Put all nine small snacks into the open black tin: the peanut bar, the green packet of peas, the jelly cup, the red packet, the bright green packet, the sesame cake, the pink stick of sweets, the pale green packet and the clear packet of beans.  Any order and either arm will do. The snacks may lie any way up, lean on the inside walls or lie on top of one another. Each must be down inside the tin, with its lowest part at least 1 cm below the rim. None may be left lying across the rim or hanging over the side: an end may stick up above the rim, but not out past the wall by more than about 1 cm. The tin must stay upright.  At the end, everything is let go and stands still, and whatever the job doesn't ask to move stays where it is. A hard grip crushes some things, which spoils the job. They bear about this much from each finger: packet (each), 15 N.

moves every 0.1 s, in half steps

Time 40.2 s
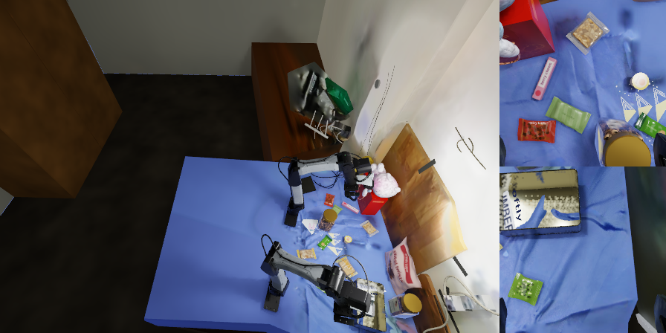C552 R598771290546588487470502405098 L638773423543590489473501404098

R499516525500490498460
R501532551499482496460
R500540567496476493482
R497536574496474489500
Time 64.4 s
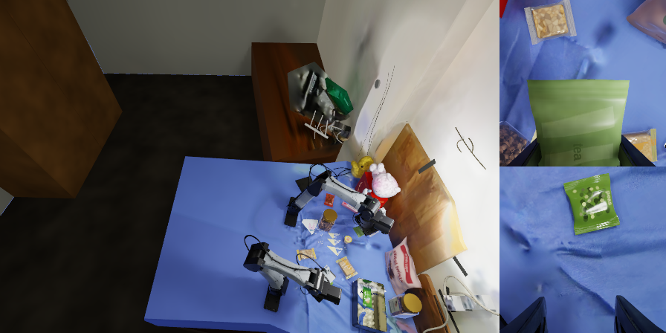C552 R577812318525594521563500422046 L647793379534593513530503405047

R452518494494516509500 L514510411503510493500
R460518496496512509500 L514510411502510491500
R469516496498510509500 L514510409502512491500
R477516497498508509500 L514512409502512491500
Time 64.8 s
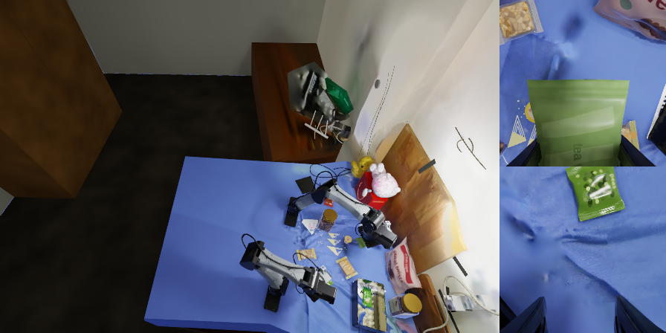C552 R574812317525595518560499420046 L648795365536593512521504402047

R483516497499506506500 L514512409500512492500
R484516499499506506500 L512516410500514490500
R484516499499506506500 L512518410500516490500
R484516499499506506500 L508520410500516490500
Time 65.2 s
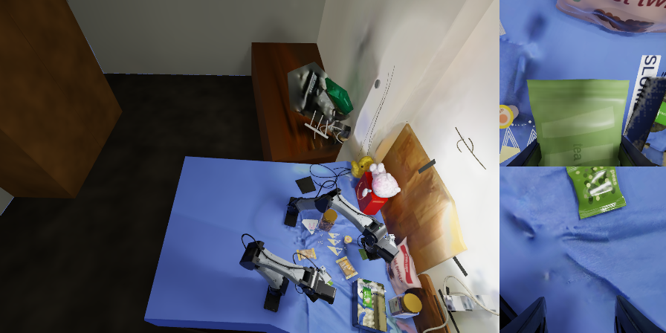C552 R573813317524595518559500419046 L649798351539592508513504401047

R487512499499504506500 L508524410500518490500
R492508500 L506530411502520489500
R496504499 L506532411500522490500
L506540413499522488500
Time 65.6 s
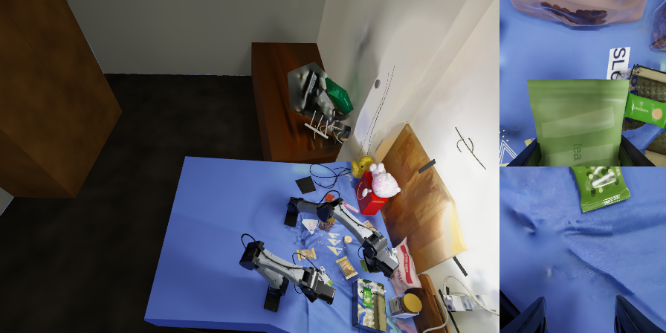C552 R571814317522596517558501419046 L649804338541591504503503400047

L505544415498522488500
L503546418498522488500
L502554424498522488500
L501562428500522490500
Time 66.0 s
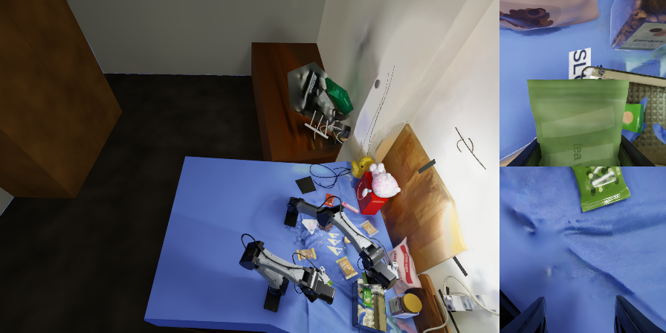C552 R571814317522596517558501419046 L649810325546588495491499400047

L496572442505522493500
L492592453509520496500
L490600463510516498500
L490592471510514500500
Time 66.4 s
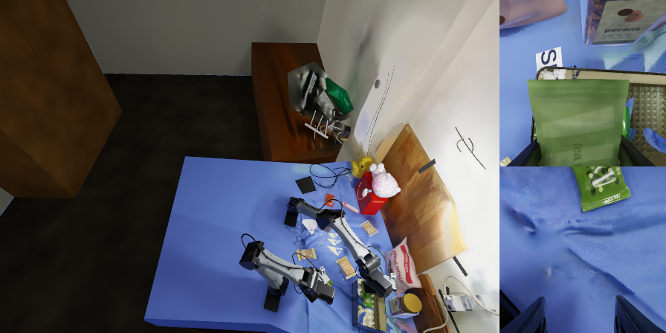C552 R571814317522596517558501419046 L649821318548587490482499402047

L491578475508512500500
L492556481506508501500
L492550483506508501500
L492548483504506499500
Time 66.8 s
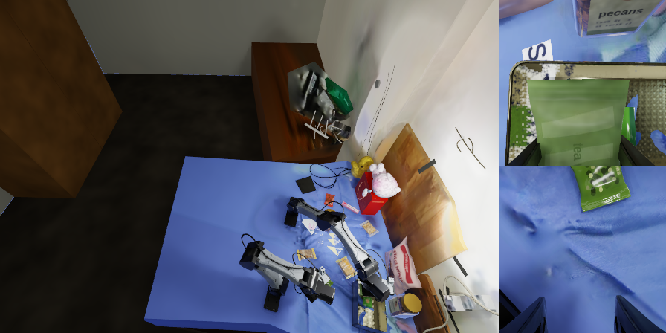C552 R571814317522596517558501419046 L649826317547588491479501402047

L492550483504506499500
L489552488504506501500
L489550488504506501500
L490548490504506501500
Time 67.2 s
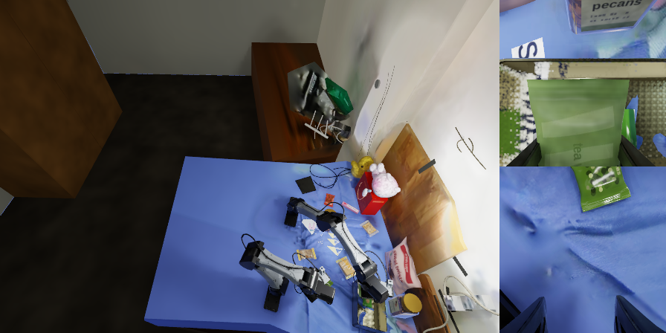C552 R571814317522596517558501419046 L649830315548587490477501403047

L489546488504506501500
L489548488505504503500
L489542488504504501500
L489536488
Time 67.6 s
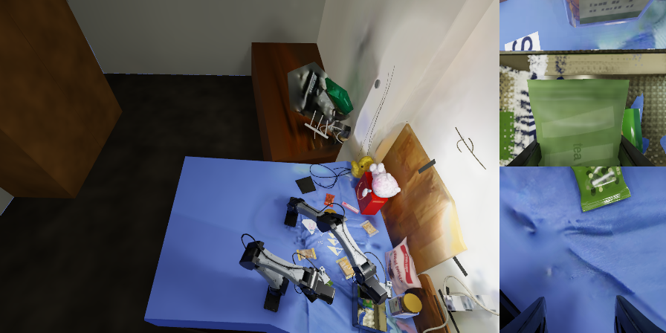C552 R571814317522596517558501419046 L649833315547588491476503403047

L491526488
L492524489
L492524491
L492524491
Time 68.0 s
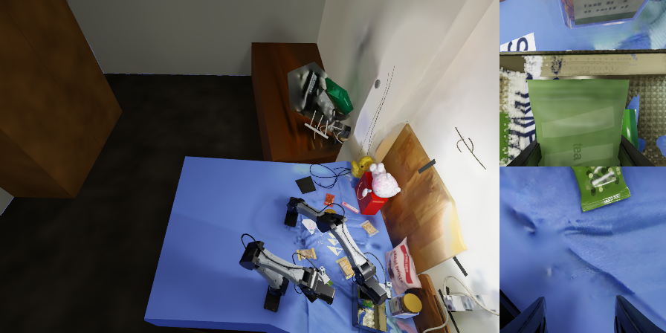C552 R571814317522596517558501419046 L649833314548587490476502403047

L493524495
L495520497
L498510500
hold
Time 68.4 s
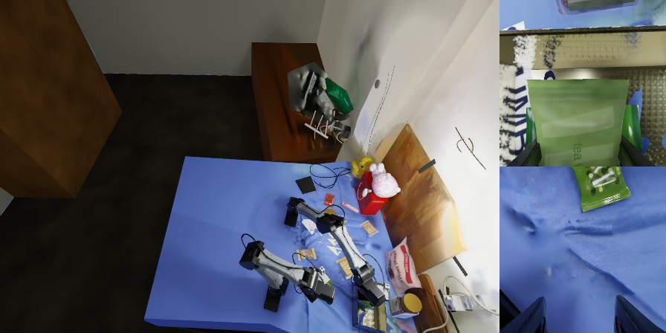C552 R571814317522596517558501419046 L647837314547588491474503403047

L502496500
L502494498
L502492498
L502492498
L502494498
L502492498
L502494498
L502494498
L502494498
L502492498
L502494498
L502494498
L502494498
L502494498
L502494500
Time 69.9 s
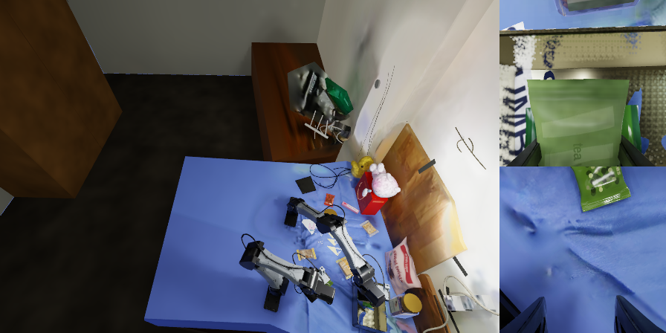C552 R571814317522596517558501419046 L647837314547588491474503403047

L502496500
hold
R500500500500500500527 L502498500500500500509
R500500500500500500527 L500500502500500502509
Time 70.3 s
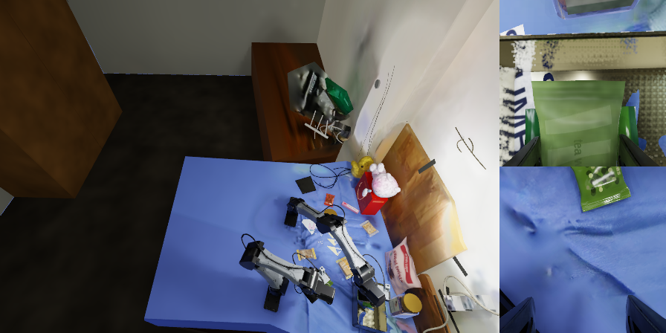C552 R571814317522596517558501419066 L648836313547588490474503403053

R500500500500500500512 L500500502500500502505
L500504502
hold
L500504502
L500504502
hold
R503502516498506502500 L503474495493498497500
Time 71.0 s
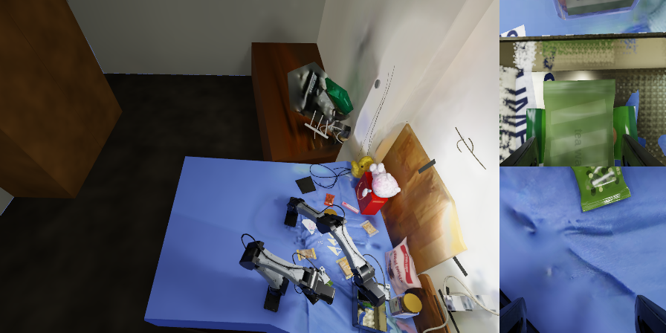C552 R571814317522596517558501419072 L648836314547588490474503403055

R507504531497510505500 L504444489489498494500
R508506539495514505500 L507420484484498493500
R509508545493524508500 L500396490482492492500
R510510549492530510500 L494380499482486492500
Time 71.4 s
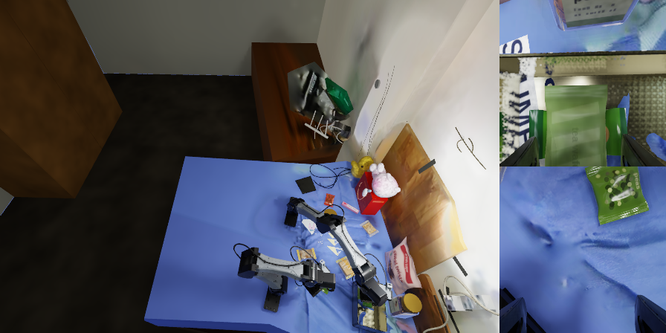C552 R573815326519597516558502419072 L648831313548587490476502403055

R508508529493530508500 L494396499484486491500
R509508523493532506500 L493384504481482490500
R512510526491528506500 L489382517484478491500
R511510534493524508500 L490380521484476491500
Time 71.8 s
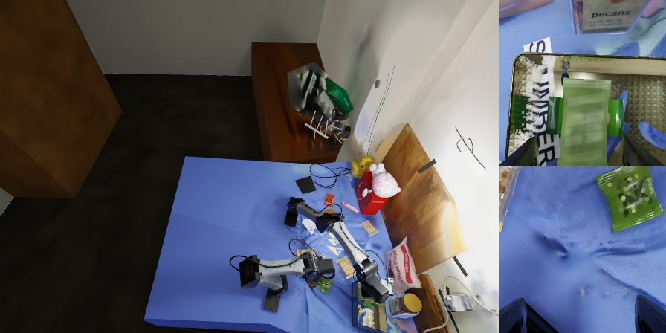C552 R573816333517598512550502414072 L646820316549587493483501401055

R515508540491528508500 L497380533481472490500
R519506549491530506500 L498386549484470491500
R526500556491534504500 L499394564488468492500
R531494561492536502500 L504412575489468494500
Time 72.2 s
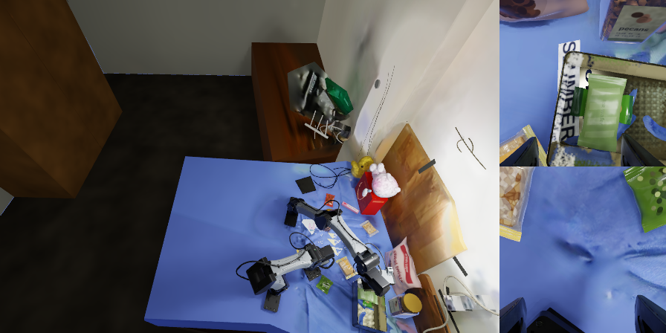C552 R573820341507600506542503409072 L644809323550587498495501400055

R534492564494536499500 L507428582491468494500
R534492566495534497500 L508446596495466497500
R535496568496534499500 L514464605498466500500
R533498571496532499500 L512478608500466502500
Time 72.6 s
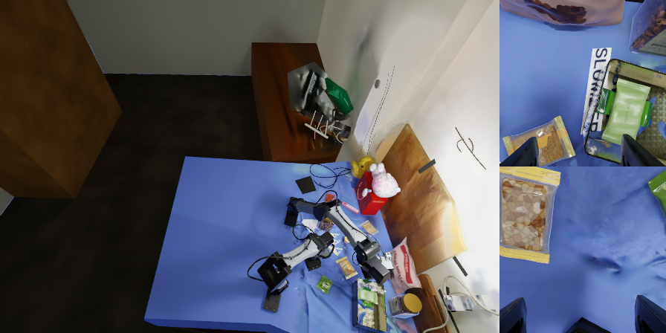C552 R575822352502600502530501404072 L644803335549587504508500400055

R533500571496530501500 L508480607500468502500
R531508567498528498500 L506478605498470500500
R529518568500526498500 L504476605496470501500
R524522564500524500500 L505476603496470499500
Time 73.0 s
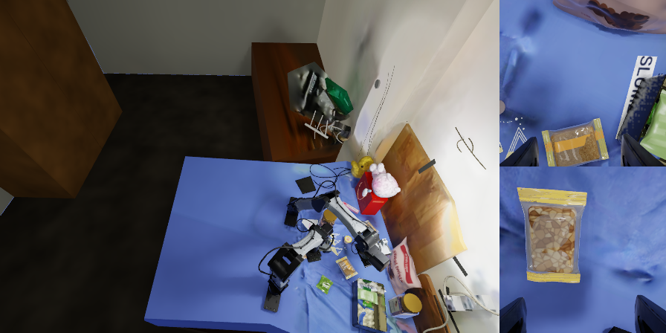C552 R578825361498600499518499402072 L644802351545588512522502402055

R521536549500518500500 L505478601496470499500
R518546535501512496500 L503484600496470501500
R511554522501508496500 L502488598496472501500
R497542507 L501492600496472503500
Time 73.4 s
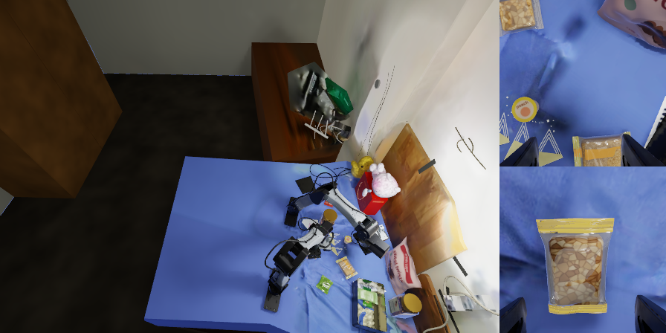C552 R581833366499600500511501401072 L646800366542589519534503406055

R494526501 L499496600496472503500
R499508504 L496500597495472503500
R499506506 L494504595495472505500
R499506506 L493506593495474505500
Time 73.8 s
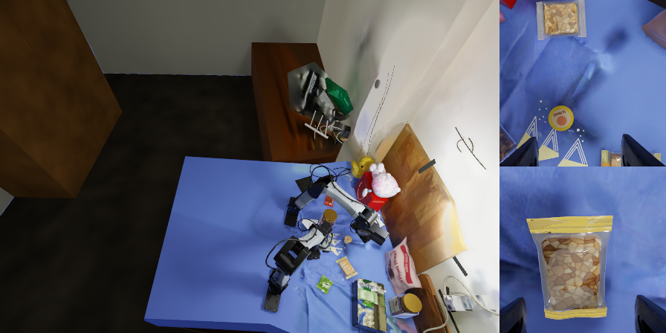C552 R580834366498600500510500400072 L646800381537590525547505412055

R499506506 L493508591495474505500
R500506502 L489508592495474505500
L487506593493474504500
L486506591493474504500
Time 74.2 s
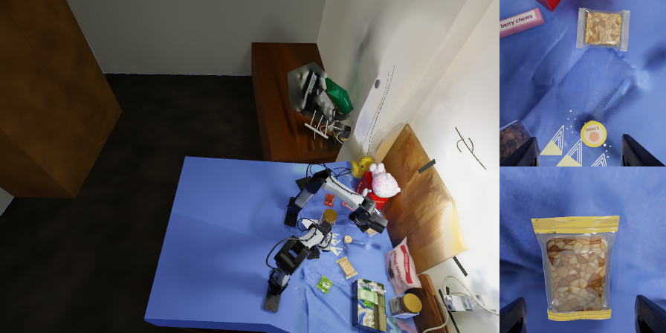C552 R580835367498600500510500401072 L646802396530591529558507419055

L482508590492474502500
L480514588492474502500
L477516587495474503500
L473522585495474503500
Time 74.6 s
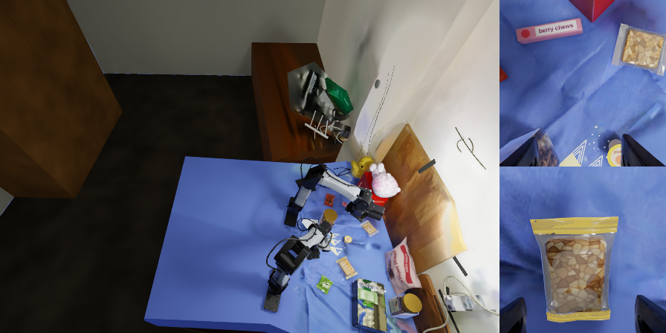C552 R580835366499600499510499401072 L644803408525592531568506427055

L469528584493476504500
L464530581493476504500
L461534578492476502500
L458538572494478501500
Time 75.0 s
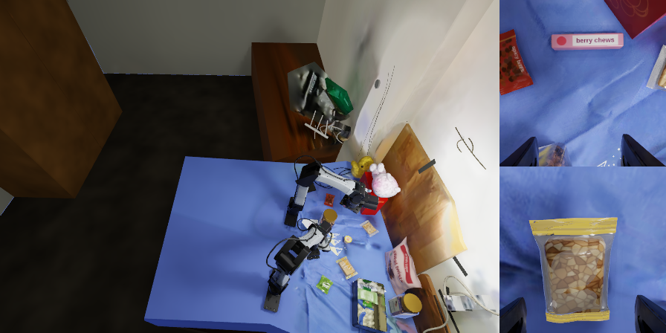C552 R580835366499600499510499401072 L640808423520592533579505439055

L456542571495478503500
L455546569495478503500
L455550567494478501500
L452552563494478501500
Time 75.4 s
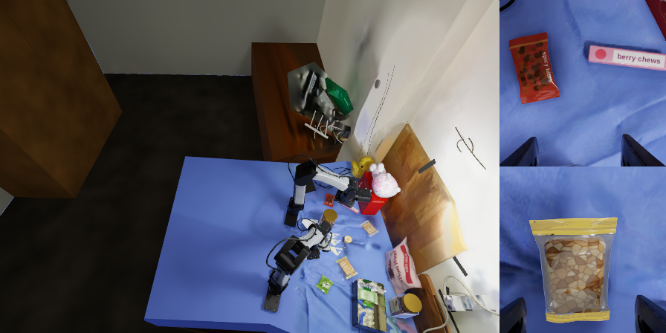C552 R580835366499600499510499401072 L635815435515593533587504450055

L452554561492480502500
L453558559493482504500
L456556552495484503500
L464544534495490503500
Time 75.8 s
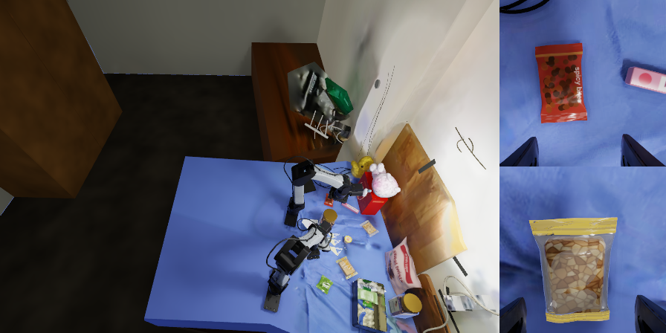C552 R580835366499600499510499401072 L630823444511594533592504461055

L474540524496494503500
L481540518
L481542516
L478542513496498503500
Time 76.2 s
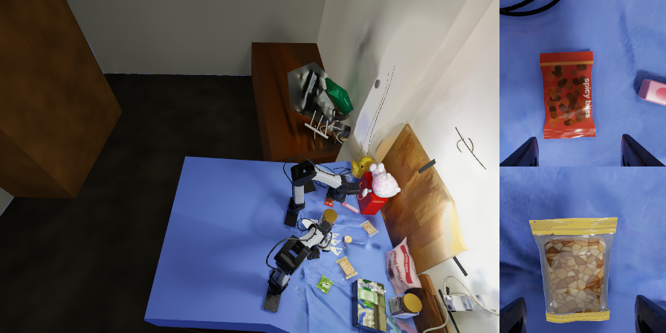C552 R580835366499600499510499401072 L629827448511594533593502463055

L480538510
L479536508495498505500
L481534508495498505500
L481534508497498507500
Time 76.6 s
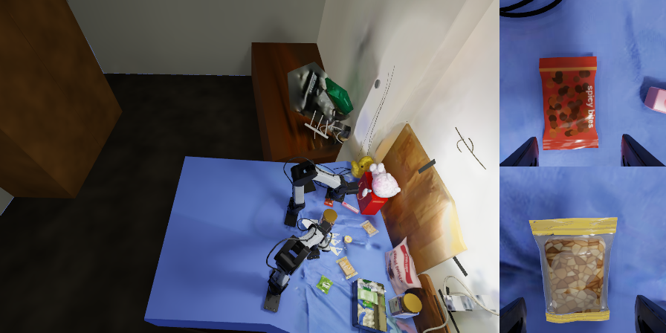C552 R580835366499600499510499401072 L629830449512594533593501463055

L479536506497498507500
L481534506497500507500
L478528505497500505500
L480522502497500505500
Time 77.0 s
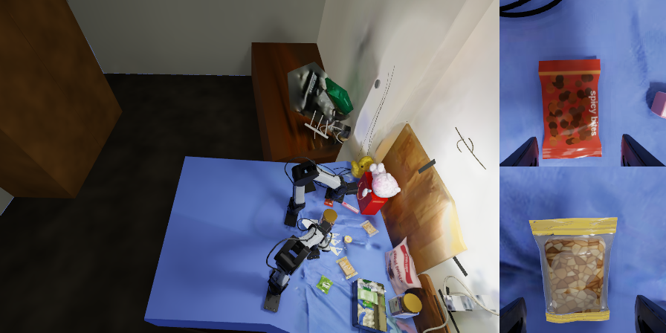C552 R580835366499600499510499401072 L629832450511594533593502464055

L480518500497498505500
L482516500
L482516500
L482516500
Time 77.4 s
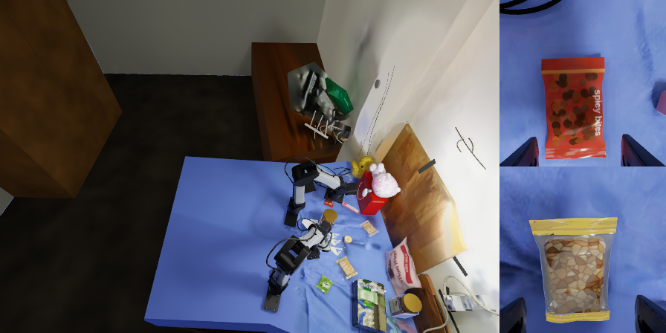C552 R580835366499600499510499401072 L628833450510594532593503464055

L486512501
L494506499
hold
hold
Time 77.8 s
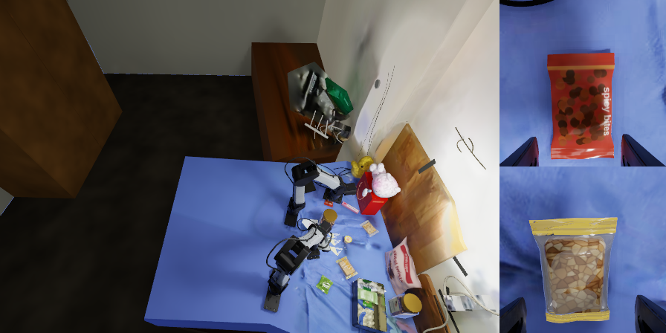C552 R580835366499600499510499401072 L627835450509594532593503464055

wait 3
R498514502
R497528505
R492534502498498502500
R492530500
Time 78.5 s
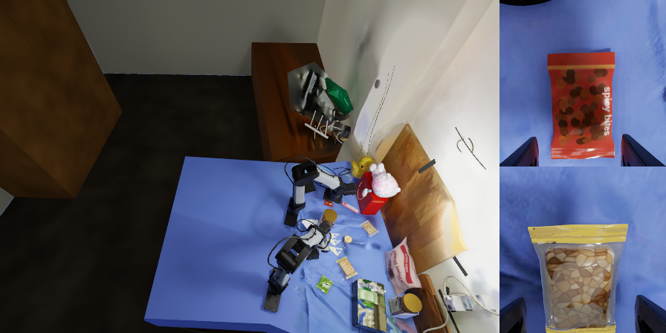C552 R580839367499600499511499401072 L627835450509595531593503464055

R494522501
R495518503
R494518501
R496516501
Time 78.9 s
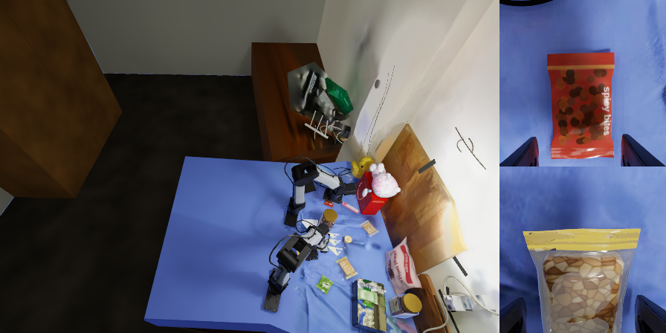C552 R580842367499600499512499401072 L627835450509594531593503464055

R498514498
R498514498
R498510498
R498506498
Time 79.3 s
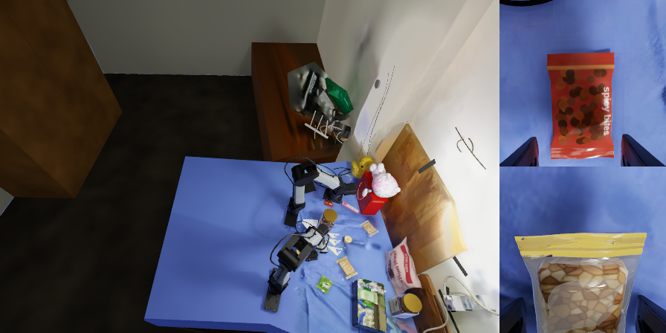C552 R580844367499600499512499401072 L627835450509594531593503464055

hold
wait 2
R500500498500502500495
R500500498500500500495
R500500500500500500494
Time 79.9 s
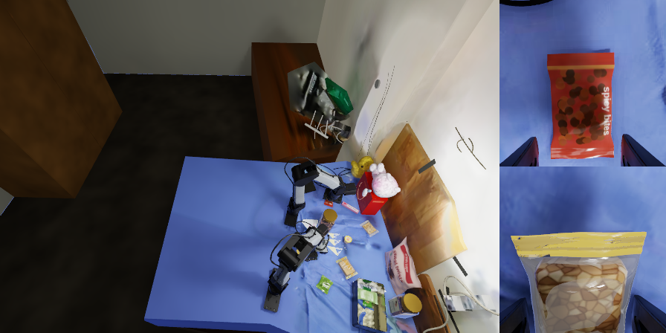C552 R580845367499600499511499401067 L627835450509594531593503464055

R500498500502500500494
R500498500502500500494
R500498500500500500494
R500498500500500500494
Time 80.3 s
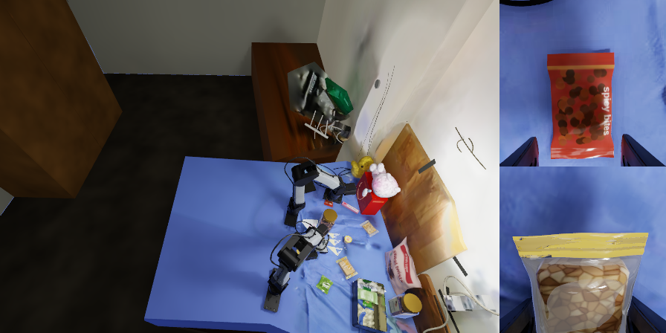C552 R580845367499600499511499401058 L627835450509594531593503464055

R500498500500500500494
R500498500500500500494
hold
hold
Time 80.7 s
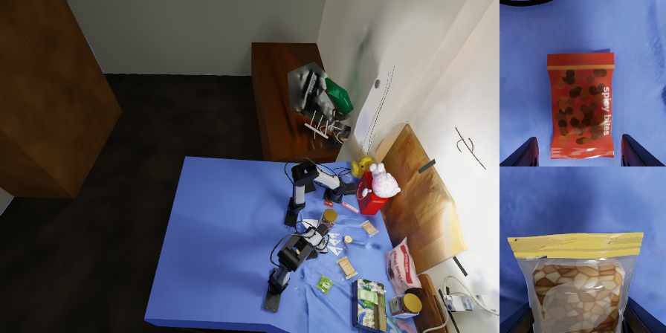C552 R580845367499600499511499401053 L627835450509594531593503464055

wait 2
R519474510505498495500
R535450521510494490500
R557422517512486487500
R575400509515478483500
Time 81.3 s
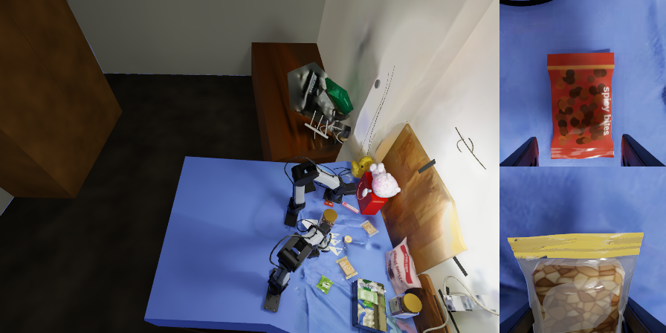C552 R583839367499600500513500401053 L627835450509594531593503464055

R578404490513472485500
R573416476510466488500
R569432467506464491500
R570438463506462491500
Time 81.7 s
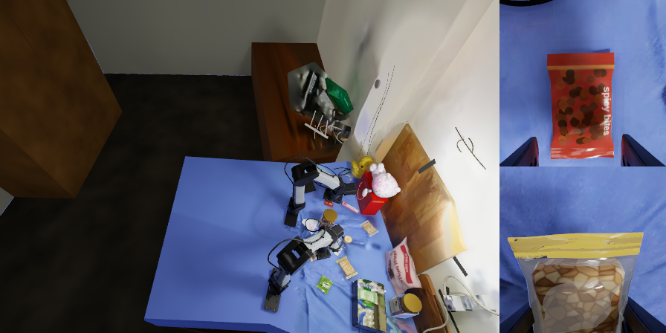C552 R593828361502600502524501403053 L627835450509594531593503464055

R571446457505462493500
R572454452503462493500
R569462451501462496500
R567472447500460498500
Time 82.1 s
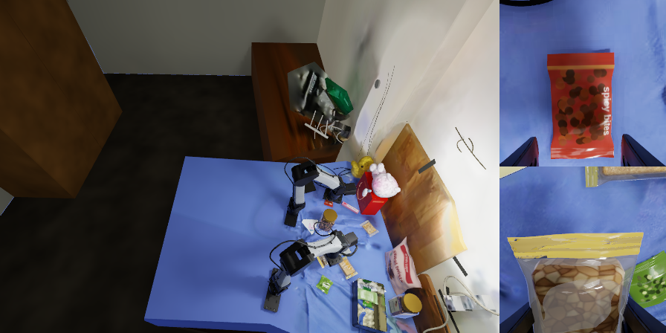C552 R601822353503600502535501406053 L627835450509594531593503464055

R568474445500460500500
R568476445500462500500
R570476442500462498500
R567476441500460498500
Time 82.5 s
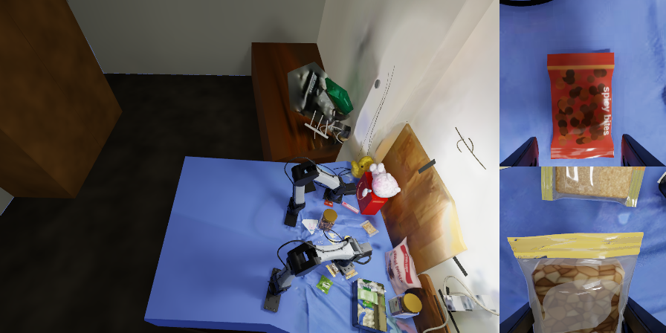C552 R611819341500600500549500413053 L627835450509594531593503464055

R567476439500462498500
R566482437500460500500
R564488433500460502500
R561492430498460502500
